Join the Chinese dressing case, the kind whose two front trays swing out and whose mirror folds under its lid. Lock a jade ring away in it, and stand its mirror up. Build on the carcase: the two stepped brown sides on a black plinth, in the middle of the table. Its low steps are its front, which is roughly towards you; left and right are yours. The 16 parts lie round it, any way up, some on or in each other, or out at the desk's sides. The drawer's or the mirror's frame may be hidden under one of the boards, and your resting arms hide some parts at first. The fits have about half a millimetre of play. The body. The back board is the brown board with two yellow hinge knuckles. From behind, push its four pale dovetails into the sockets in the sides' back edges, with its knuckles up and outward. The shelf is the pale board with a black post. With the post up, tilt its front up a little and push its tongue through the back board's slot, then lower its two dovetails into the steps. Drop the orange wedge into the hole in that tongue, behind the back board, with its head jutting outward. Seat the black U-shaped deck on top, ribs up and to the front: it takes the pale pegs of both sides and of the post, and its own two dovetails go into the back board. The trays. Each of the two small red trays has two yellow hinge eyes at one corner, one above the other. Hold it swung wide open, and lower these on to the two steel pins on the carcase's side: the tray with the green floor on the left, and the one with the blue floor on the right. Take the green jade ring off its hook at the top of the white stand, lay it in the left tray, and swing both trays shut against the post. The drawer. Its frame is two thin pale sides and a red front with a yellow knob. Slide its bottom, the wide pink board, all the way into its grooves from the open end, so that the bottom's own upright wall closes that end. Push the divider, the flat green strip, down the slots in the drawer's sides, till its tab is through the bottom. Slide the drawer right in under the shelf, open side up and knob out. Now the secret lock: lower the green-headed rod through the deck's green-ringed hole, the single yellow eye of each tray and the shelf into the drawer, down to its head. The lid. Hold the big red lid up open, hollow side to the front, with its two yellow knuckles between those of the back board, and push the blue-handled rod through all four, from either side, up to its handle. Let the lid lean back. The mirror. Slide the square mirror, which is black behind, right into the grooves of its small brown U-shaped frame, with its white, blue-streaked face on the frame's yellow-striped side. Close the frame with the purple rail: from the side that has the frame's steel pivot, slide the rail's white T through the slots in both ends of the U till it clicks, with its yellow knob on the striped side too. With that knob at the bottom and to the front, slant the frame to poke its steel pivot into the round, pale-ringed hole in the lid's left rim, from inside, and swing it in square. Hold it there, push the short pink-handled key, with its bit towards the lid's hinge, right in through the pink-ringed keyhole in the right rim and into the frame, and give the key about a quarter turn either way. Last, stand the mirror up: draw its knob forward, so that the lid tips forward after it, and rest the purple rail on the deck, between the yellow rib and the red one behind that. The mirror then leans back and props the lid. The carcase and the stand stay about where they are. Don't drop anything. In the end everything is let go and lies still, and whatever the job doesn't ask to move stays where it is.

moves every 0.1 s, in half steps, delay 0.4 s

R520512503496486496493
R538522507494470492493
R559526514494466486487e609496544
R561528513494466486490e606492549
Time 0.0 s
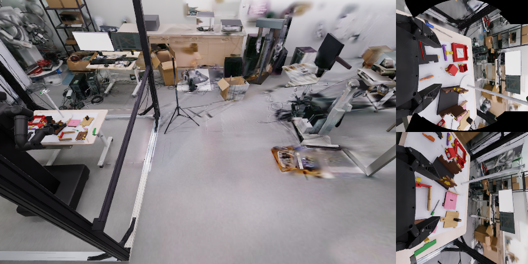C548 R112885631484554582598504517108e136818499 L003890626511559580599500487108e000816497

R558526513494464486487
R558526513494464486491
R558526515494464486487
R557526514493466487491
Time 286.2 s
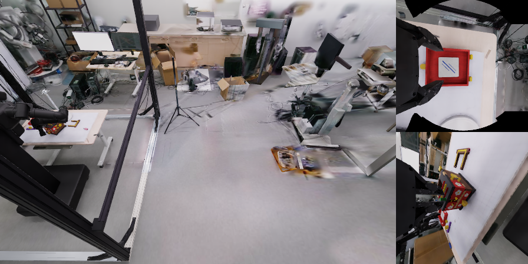C548 R061893630468571562412501453020e166823592 L000922685499596527600500505094e000820603

L504504510
L503500506
L503500503
L503500503
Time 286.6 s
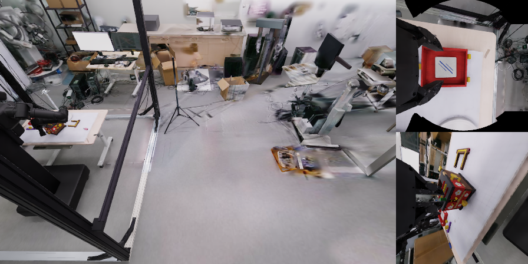C548 R061893630468571562412501453020e166823592 L000923687499596526600500505094e000820605

L503500503
L503500503
L503500503
L504500501
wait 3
L503510506
L504518507
L504518507
L501514507
L500508506
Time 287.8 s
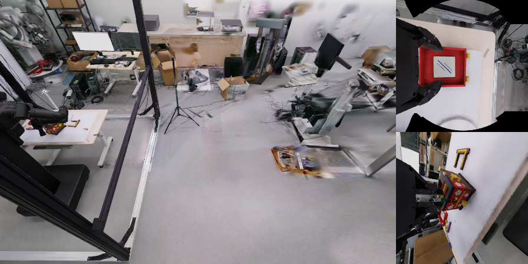C548 R061893630468571562412501453020e166823592 L000924688499596527600500505094e000820606

L500510506
L500514503
L500518500
L500518494
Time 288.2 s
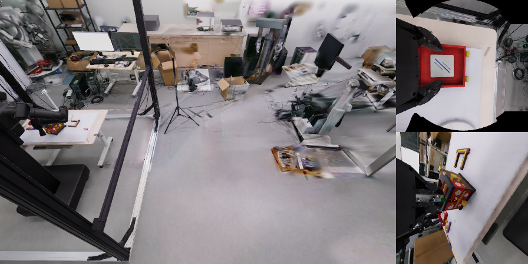C548 R061893630468571562412501453020e166823592 L000927690499596527600499505094e000820608

L500500500500500500500
L500500500
L497504492
L499500493
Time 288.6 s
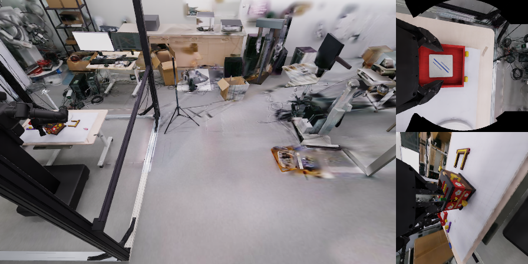C548 R061893630468571562412501453020e166823592 L000927692500596528600499505093e000820609

L500496497e496498499
hold
L496500499
L496498501
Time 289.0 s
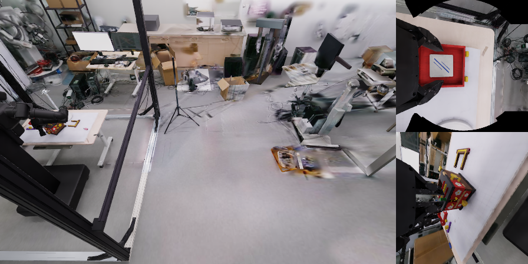C548 R061893630468571562412501453020e166823592 L000927691500596528600499505093e000820609

L496498501
L497498500500500500512
L496500499500500500512
L496500499500500500510
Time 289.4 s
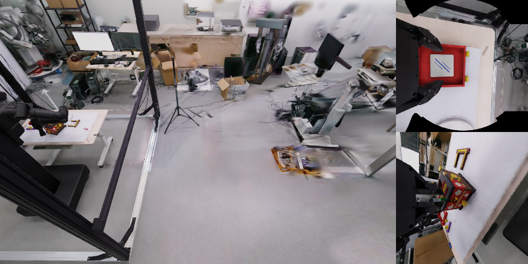C548 R061893630468571562412501453020e166823592 L000927691500596528600499505093e000820609

L496500499500500500509
L496500499500500500509
L497500500500500500508
L497482494500500500508
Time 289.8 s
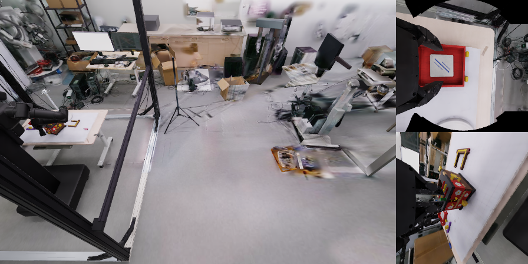C548 R061893630468571562412501453020e166823592 L000926691500596528600499505096e000820608

L496466490499500501508
L496458490500500500507
L500458489
L499476490
L499494496
hold
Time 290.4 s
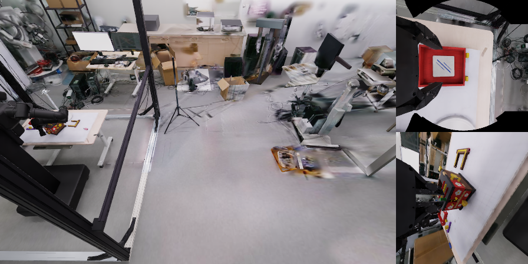C548 R061893630468571562412501453020e166823592 L000921690500596528600499505104e000819607

hold
hold
L499510501499500501489
L499516501499500501489
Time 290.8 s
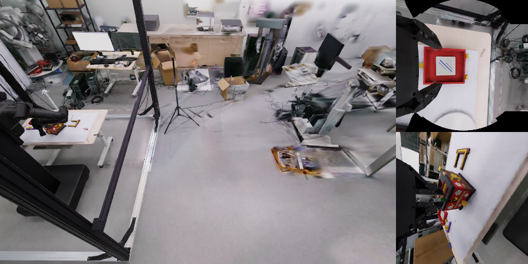C548 R061893630468571562412501453020e166823592 L000918689500596528600499505105e000818605

L503516503499500501490
L503514506499500501495
L503514506
L503512506
L501512504
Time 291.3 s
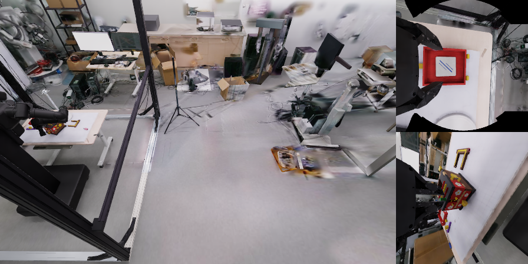C548 R061893630468571562412501453020e166823592 L000921689499596527600500505095e000819606

L501506504
hold
hold
hold
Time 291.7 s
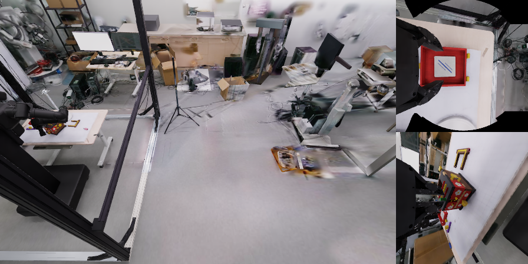C548 R061893630468571562412501453020e166823592 L000923689499596526600500505094e000819607

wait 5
L501510504
L503518508
L504518507499500499500
L500514506
L499508504
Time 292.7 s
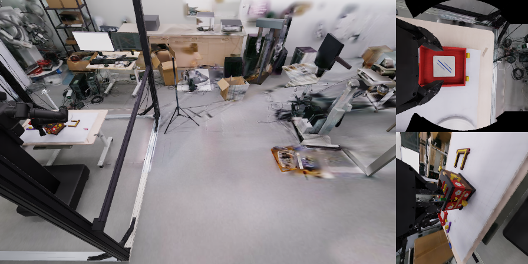C548 R061893630468571562412501453020e166823592 L000925690499596527600500505094e000819608

L500510503
L500514503
L500518500
L500518494
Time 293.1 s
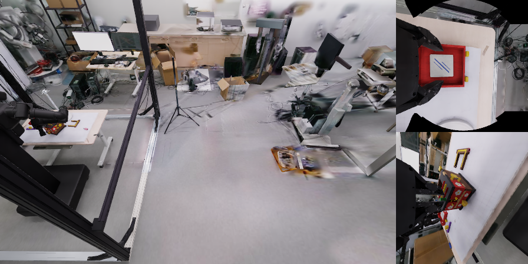C548 R061893630468571562412501453020e166823592 L000927692499596526600499505093e000820610

L500500500500500500500
L500500500
L494502494
L499494496
